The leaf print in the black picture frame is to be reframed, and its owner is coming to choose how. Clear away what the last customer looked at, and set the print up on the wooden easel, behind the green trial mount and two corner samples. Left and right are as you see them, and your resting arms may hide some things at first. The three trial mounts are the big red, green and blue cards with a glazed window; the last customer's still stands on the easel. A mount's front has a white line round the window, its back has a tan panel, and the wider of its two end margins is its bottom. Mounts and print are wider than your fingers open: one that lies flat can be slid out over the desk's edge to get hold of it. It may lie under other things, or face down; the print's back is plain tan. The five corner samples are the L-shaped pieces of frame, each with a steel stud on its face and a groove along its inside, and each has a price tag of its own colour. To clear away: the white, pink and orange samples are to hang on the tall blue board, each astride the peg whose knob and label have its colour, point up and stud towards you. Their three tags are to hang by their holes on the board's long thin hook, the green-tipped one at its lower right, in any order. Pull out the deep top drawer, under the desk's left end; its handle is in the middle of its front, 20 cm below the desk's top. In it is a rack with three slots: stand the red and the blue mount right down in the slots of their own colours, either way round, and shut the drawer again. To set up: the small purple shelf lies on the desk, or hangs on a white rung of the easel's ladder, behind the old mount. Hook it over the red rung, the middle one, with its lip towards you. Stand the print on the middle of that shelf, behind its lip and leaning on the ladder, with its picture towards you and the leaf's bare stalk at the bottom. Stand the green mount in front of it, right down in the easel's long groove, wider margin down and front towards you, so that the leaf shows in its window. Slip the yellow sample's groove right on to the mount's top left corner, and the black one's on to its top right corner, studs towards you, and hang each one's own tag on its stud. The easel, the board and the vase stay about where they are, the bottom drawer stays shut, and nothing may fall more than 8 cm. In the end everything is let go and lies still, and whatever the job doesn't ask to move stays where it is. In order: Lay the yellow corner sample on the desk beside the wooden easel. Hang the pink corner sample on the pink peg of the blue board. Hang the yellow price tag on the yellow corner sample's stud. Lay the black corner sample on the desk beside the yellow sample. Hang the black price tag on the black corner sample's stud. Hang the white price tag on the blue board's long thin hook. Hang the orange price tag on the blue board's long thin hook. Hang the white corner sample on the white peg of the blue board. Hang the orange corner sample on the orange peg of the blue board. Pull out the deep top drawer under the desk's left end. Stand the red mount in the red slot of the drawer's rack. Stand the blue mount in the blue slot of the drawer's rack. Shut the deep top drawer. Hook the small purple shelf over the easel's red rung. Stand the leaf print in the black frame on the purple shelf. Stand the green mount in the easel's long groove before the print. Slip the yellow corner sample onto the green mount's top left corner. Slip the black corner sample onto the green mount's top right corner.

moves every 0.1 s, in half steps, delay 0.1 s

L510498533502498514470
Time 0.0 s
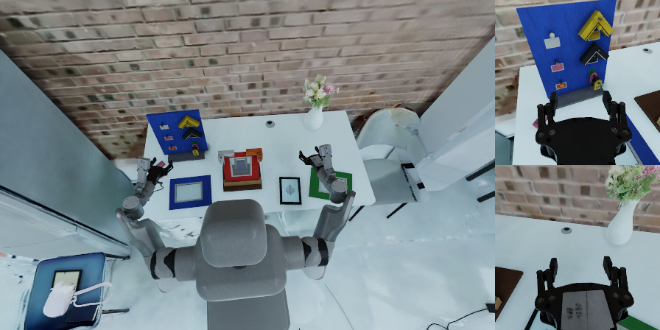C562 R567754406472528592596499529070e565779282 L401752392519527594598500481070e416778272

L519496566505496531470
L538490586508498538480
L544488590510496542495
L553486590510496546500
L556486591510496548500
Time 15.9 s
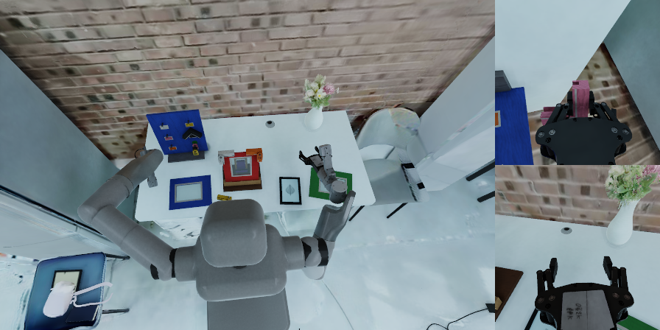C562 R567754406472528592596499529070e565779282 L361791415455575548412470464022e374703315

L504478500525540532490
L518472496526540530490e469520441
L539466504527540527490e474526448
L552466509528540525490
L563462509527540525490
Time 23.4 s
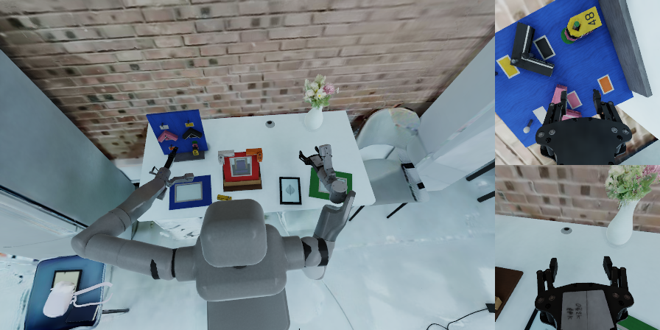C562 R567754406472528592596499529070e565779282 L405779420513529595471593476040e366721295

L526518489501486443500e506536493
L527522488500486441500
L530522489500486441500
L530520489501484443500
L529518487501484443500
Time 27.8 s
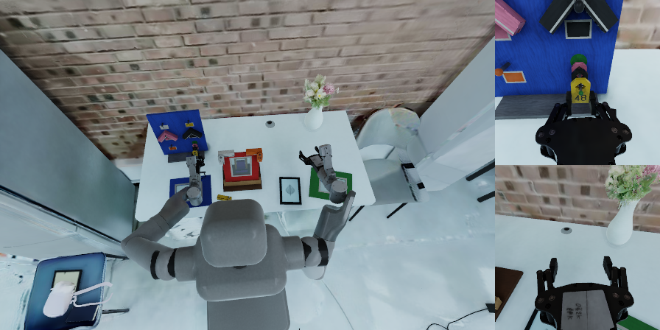C562 R567754406472528592596499529070e565779282 L427794424489517598599500511025e387758300

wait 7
L502500499
hold
L502502495
L503502492
L502500490
L502498490
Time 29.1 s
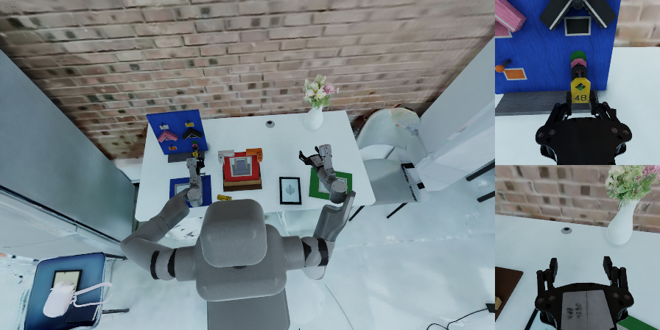C562 R567754406472528592596499529070e565779282 L427794422489518598599501511025e386758299

L502500484
L502500479
L503500477
L503500477
L503500477
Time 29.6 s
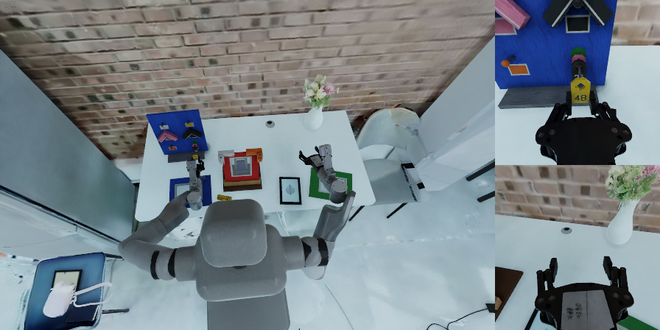C562 R567754406472528592596499529070e565779282 L427794417489518598599501511025e384756296

L503500477
L515502474493512508490
L525504472486522517490
L526500471482528523490
L528496470482532523490
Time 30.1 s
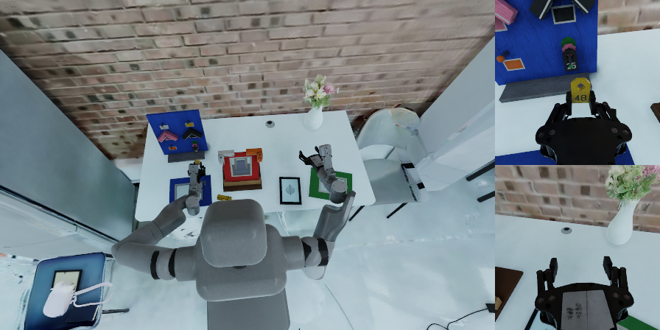C562 R567754406472528592596499529070e565779282 L431796411497524597600510500025e380753293

L530494465479534527490e467458484
L532496459476536530490e470458487
L532490455478538529490
L530490454479538531490
L532492449477538532490
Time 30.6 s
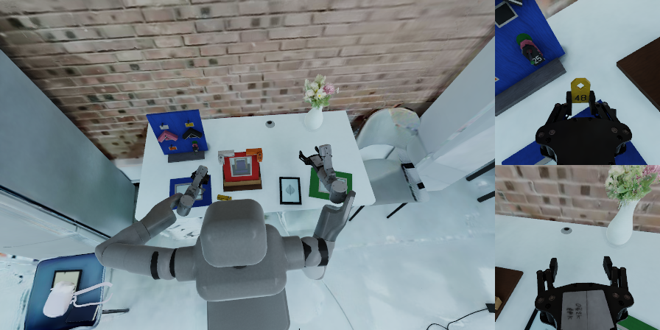C562 R567754406472528592596499529070e565779282 L440797398520549585586533460025e372741291

L534490448474538531490
L533488452474538531490
L535486460477536532490
L535488465477536532490
L541488469474538531490
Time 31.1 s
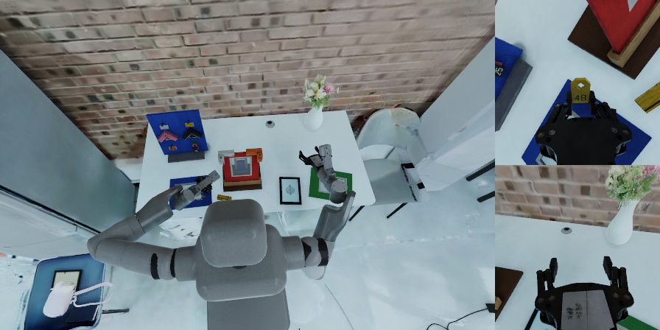C562 R567754406472528592596499529070e565779282 L448797384526576560555539426025e370732298

L539486474474536531490
L538484481474534529490
L536488482473536532490
L533490485473536534490
L530492484476534535490
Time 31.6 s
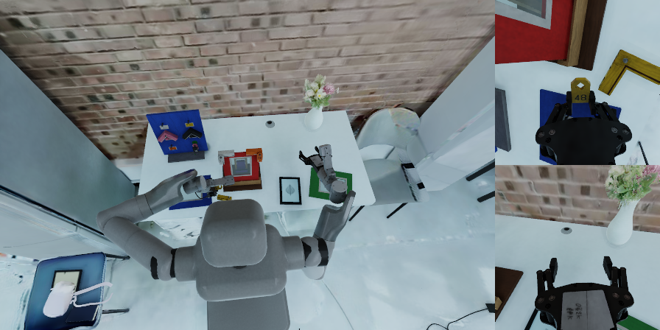C562 R567754406472528592596499529070e565779282 L457797375517595528517525405025e379723319

L528494485477532537490
L528496483479530536490
L525498482482528534490
L521500479483524532490
L521502478485522531490
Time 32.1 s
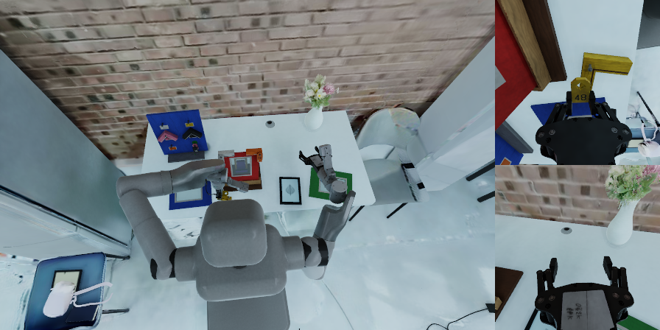C562 R567754406472528592596499529070e565779282 L463797368492599506487505401025e397707338

L514500492493514518490e563460529
L507498501500506504490e526478510
L499496507
hold
hold
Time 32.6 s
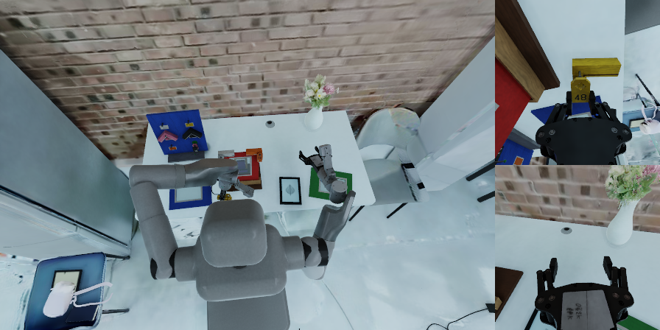C562 R567754406472528592596499529070e565779282 L465797367484599504481501402025e407701343

hold
L503498501499500503490
L504496500500498504490
L504502500
L503510501
L503510501
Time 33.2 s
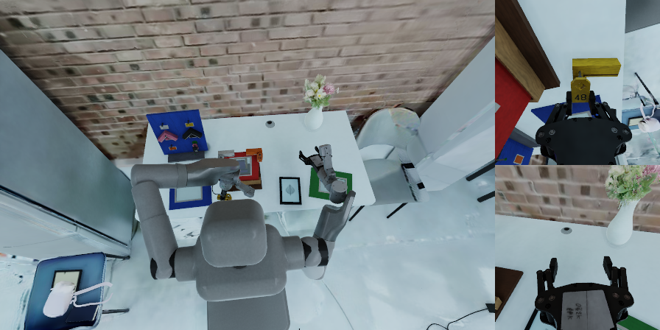C562 R567754406472528592596499529070e565779282 L465798367483598504482501402025e409700344

L502510499e511490504
L502512499e512488503
L500506504
L501508502
L501510502
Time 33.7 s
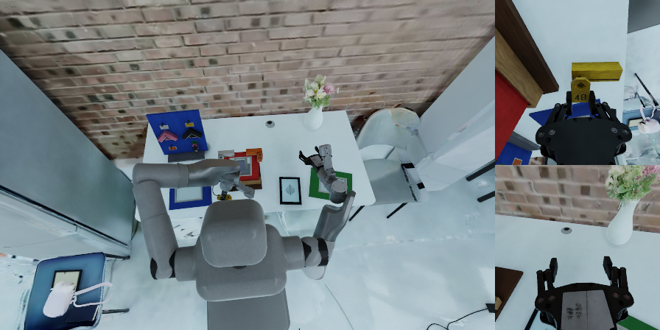C562 R567754406472528592596499529070e565779282 L465800367483598504482501402025e410699344

L502510499
L502508499e510490502
L503510501e512488503
L500508504
L502508504
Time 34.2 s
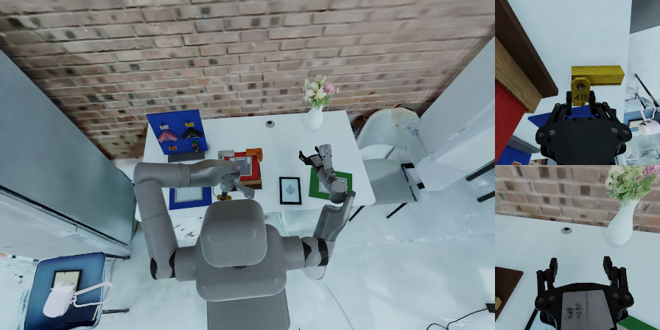C562 R567754406472528592596499529070e565779282 L465802366483598503482500402025e411699345

L503506501
L502504499
hold
hold
L502502499500502500514
L502502499500502500514
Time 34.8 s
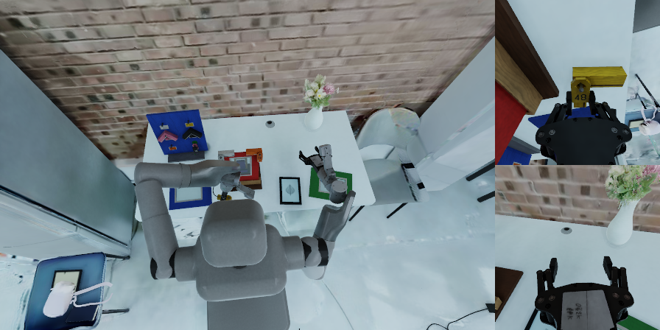C562 R567754406472528592596499529070e565779282 L465803367483598504482500402026e412699345

L500500500500500500512
hold
hold
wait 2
L504480500
L508460499
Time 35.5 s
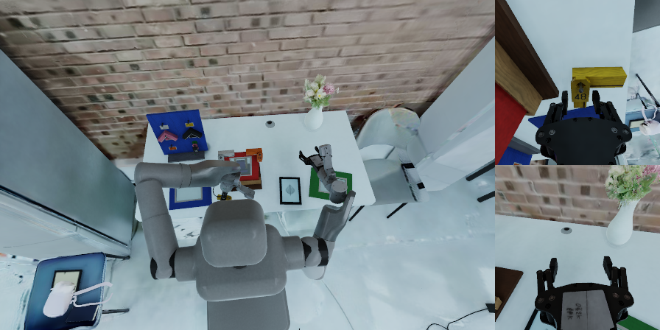C562 R567754406472528592596499529070e565779282 L465803366482598503481500402038e412699345

L512448501
L511448500
L472458530513512501500
L435468560526522499500e451442465
L416472577538524501500e441448456
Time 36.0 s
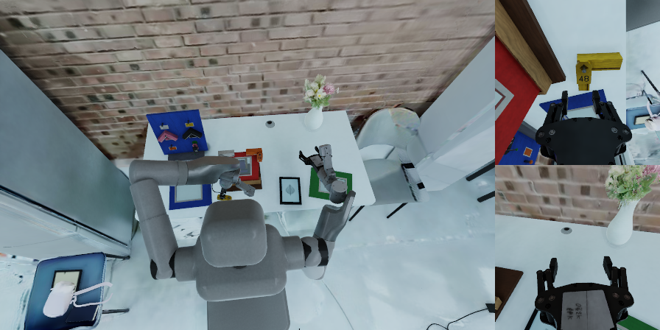C562 R567754406472528592596499529070e565779282 L464792370484598511475506403038e409691342

L419468584544524505500
L431468590546524506500
L438466598548526505500
L440466595548526505500
L439466593548524505500e437524462
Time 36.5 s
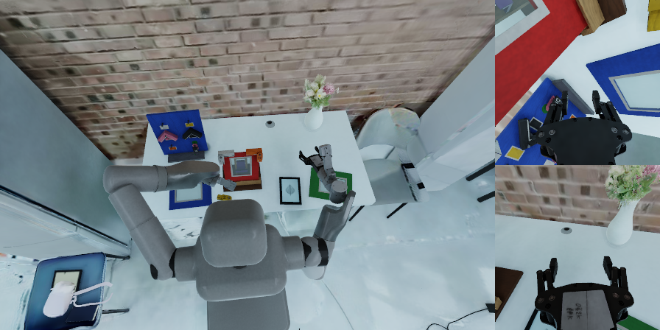C562 R567754406472528592596499529070e565779282 L446783398490581558450547427038e395684331

L439464589548524505500e432538460
L437468581547522503500
L443468578544520506500
L450468579543518509500
L471468577539516509500e474562490
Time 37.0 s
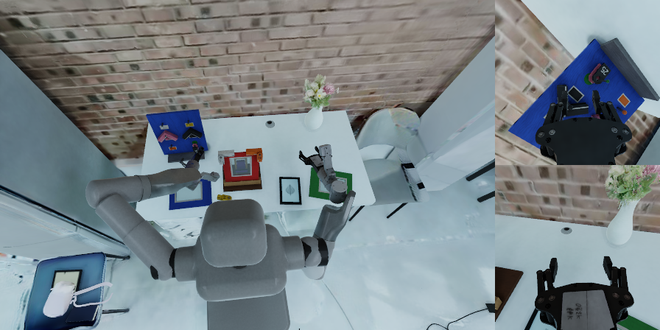C562 R567754406472528592596499529070e565779282 L434771422504546589434568468038e384691325

L485474570535512509500e479570498
L491490539518504501500
L494502511
hold
hold
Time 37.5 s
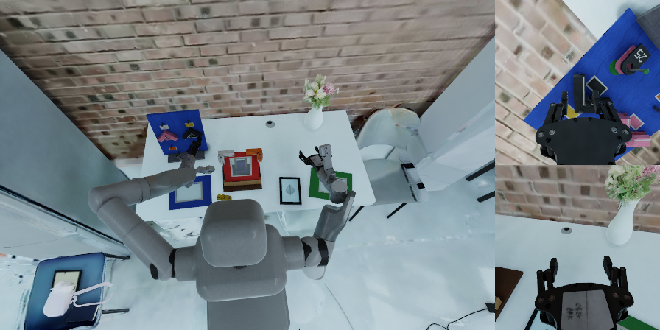C562 R567754406472528592596499529070e565779282 L432768430508532594431570482038e381700324

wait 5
L500504515
L500506529
L502506530
L504504523e502524505
L504506518e499526503
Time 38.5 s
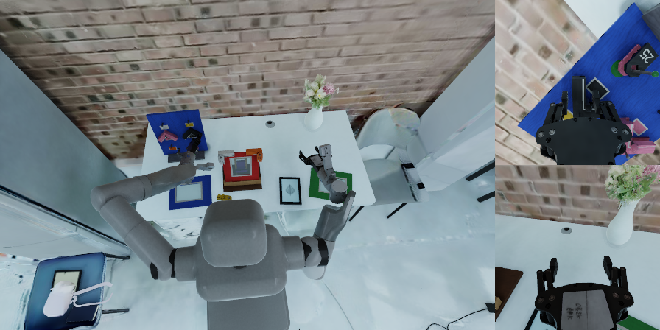C562 R567754406472528592596499529070e565779282 L432768436508532594430570482038e382701326

L499508513
L499506513
L506504513
L506504513
L506506513
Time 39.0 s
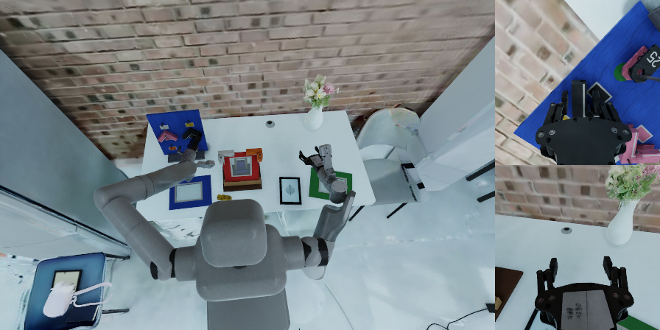C562 R567754406472528592596499529070e565779282 L432770439507532594431570482038e383705327

L506504508
L506502504500500500462
L504500500500500500462e497510499
L504500500500500500474e497510499
L500500500500500500478
